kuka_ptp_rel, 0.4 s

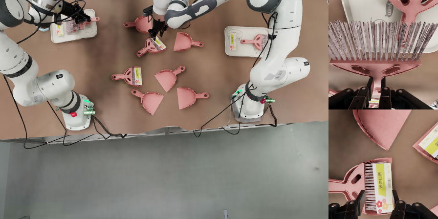R joints 8 50 49 -99 -37 132 38, 406 10 66, -9 13 -99, 53 -83 -15, 51. L joints 18 15 -16 -131 -53 137 -53, 536 439 114, 10 -60 -79, 99 14 2, 17. Camera -315 8 1161, 22 -1 -98, -7 -100 -1

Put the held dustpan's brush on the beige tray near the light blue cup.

R: PTP_REL {A1 0.15, A2 0.16, A3 -0.08, A4 0.24, A5 0.02, A6 -0.05, A7 0.07}
R: GRIP(50.5)
L: PTP_REL {A1 2.99, A2 5.88, A3 2.81, A4 7.32, A5 1.93, A6 -4.52, A7 2.44}
L: GRIP(0.0)
